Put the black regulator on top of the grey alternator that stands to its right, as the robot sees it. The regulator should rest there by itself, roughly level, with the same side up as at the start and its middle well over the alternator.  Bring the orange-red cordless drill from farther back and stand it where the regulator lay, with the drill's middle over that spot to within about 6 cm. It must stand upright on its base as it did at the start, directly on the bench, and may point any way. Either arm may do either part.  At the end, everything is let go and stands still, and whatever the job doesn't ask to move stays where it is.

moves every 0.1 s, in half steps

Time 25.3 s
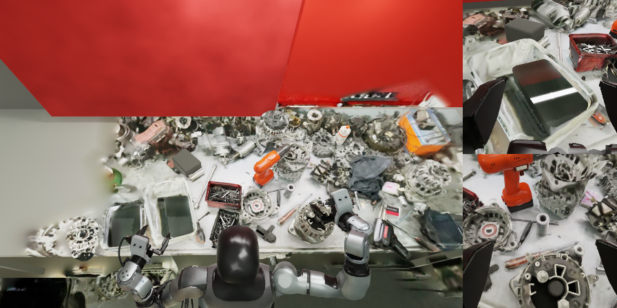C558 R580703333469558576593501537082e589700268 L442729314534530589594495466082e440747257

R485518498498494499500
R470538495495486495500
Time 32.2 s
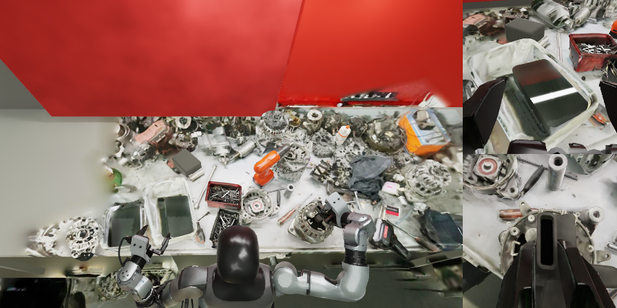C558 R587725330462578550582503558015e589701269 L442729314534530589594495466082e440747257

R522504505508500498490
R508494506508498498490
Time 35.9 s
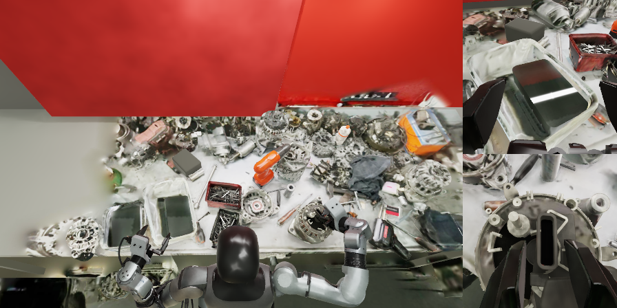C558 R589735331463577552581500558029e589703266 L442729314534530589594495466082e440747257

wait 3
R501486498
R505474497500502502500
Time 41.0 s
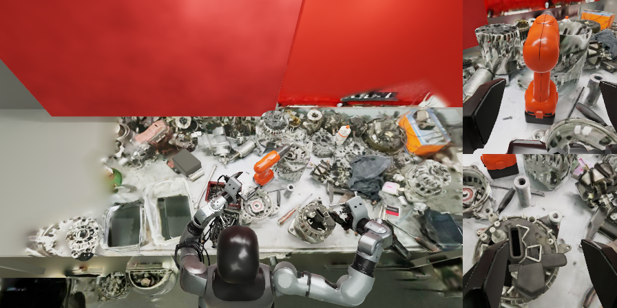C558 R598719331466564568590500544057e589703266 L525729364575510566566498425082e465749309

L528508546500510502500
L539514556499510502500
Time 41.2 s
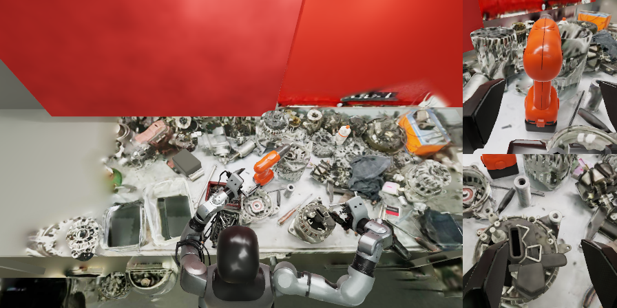C558 R598719331466564568590500544057e589703266 L528729368577510563563498423082e466747311

L551518561499506502500
L555520562
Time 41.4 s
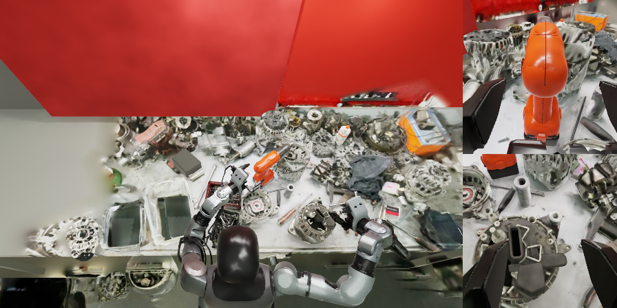C558 R598719331466564568590500544057e589703266 L532729371578510561562498421082e469745313

L554520556
L548520552
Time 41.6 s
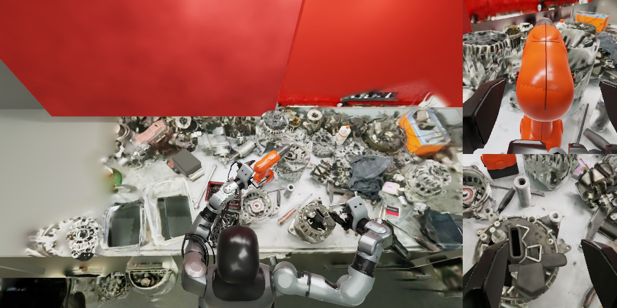C558 R598719331466564568590500544057e589703266 L539730377579510561561498421082e475741316

L540518541
L532516535
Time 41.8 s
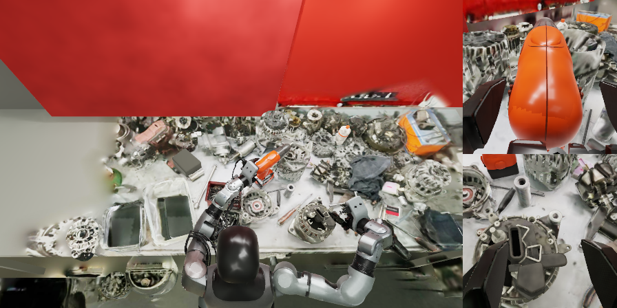C558 R598719331466564568590500544057e589703266 L543731380578510561562498421082e479739317

L521512526
L515508519
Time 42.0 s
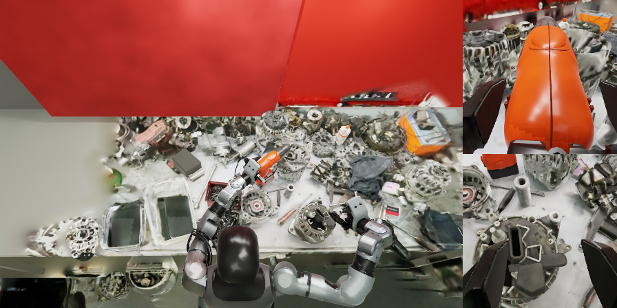C558 R598719331466564568590500544057e589703266 L544732382578511561562497422082e482737317

L507506511500500502460
L503502505500502502460
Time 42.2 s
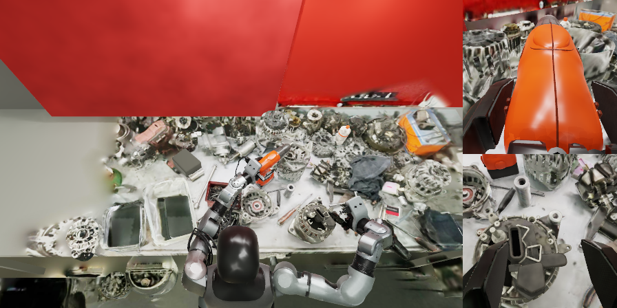C558 R598719331466564568590500544057e589703266 L545733384578511562563497422059e483736318

L500500502500502502460
L505498497500502502460
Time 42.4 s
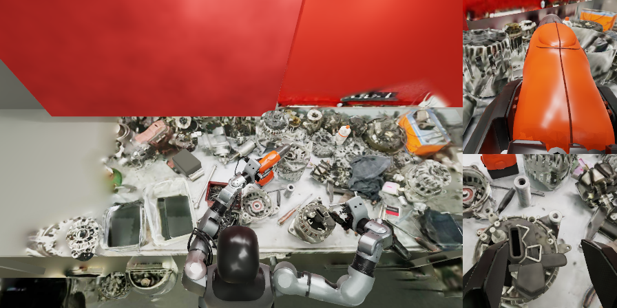C558 R598719331466564568590500544057e589703266 L544733384578511562563497422050e483736318

L505498497500502502460
L505498497502502501460
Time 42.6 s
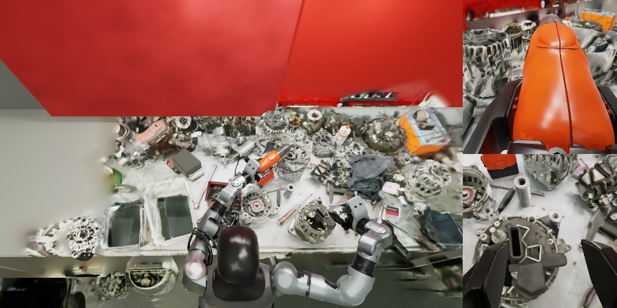C558 R598719331466564568590500544057e589703266 L544733384578511562563497422050e483736318

L505498497
L505498497
L503498497
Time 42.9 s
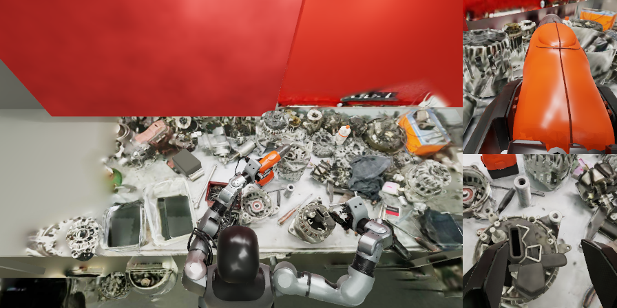C558 R598719331466564568590500544057e589703266 L545733384578512562562498422050e483736318

hold
hold
